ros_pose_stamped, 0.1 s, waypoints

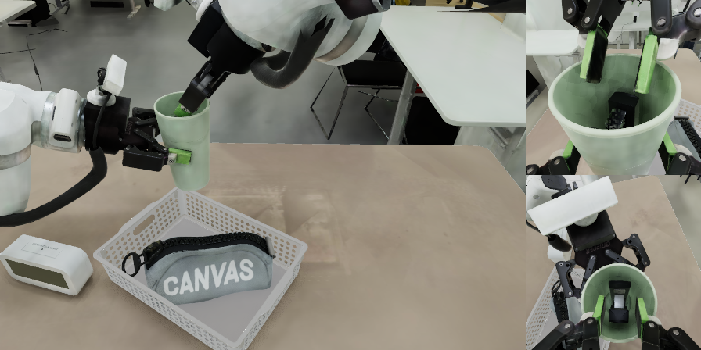R 479 125 269, 17 59 -79, 96 -28 0, 36. L 481 128 194, 14 -95 -28, -99 -15 1, 78. Camera -62 14 569, 77 -1 -63, -1 -100 2
right_pose: {position: {x: 0.4792, y: 0.1246, z: 0.2686}, orientation: {x: -0.756, y: -0.567, z: -0.262, w: 0.196}}
right_gripper: {position: 0.0358}
left_pose: {position: {x: 0.4808, y: 0.1284, z: 0.1938}, orientation: {x: 0.608, y: -0.520, z: 0.453, w: 0.392}}
left_gripper: {position: 0.0777}

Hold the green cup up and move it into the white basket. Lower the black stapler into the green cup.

right_pose: {position: {x: 0.4785, y: 0.1243, z: 0.2660}, orientation: {x: -0.757, y: -0.568, z: -0.257, w: 0.197}}
right_gripper: {position: 0.0348}
left_pose: {position: {x: 0.4815, y: 0.1278, z: 0.1964}, orientation: {x: 0.607, y: -0.520, z: 0.456, w: 0.393}}
left_gripper: {position: 0.0374}
